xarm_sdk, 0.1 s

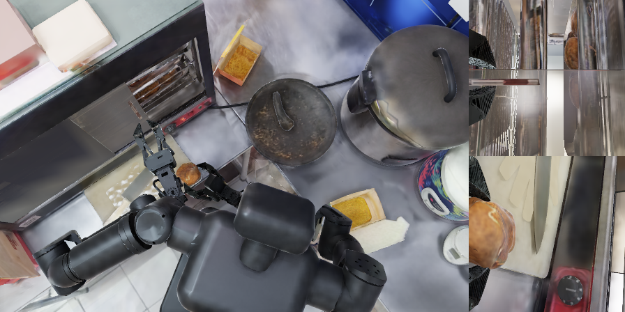R 193 307 35, 15 87 -46, 98 -18 0, 74. L 247 441 350, 68 73 -8, -73 68 0, 23. Camera 7 49 1428, 22 9 -97, 36 -93 0
right.set_servo_cartesian([192.7, 306.9, 35.2, -179.5, -62.4, 79.5])
right.set_gripper_position(666)
left.set_servo_cartesian([247.1, 440.6, 349.9, -176.9, 85.2, -129.7])
left.set_gripper_position(203)

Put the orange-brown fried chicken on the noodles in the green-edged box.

right.set_servo_cartesian([196.2, 305.6, 52.0, -179.6, -62.8, 79.3])
right.set_gripper_position(586)
left.set_servo_cartesian([247.2, 440.7, 350.0, -177.4, 85.3, -130.2])
left.set_gripper_position(196)
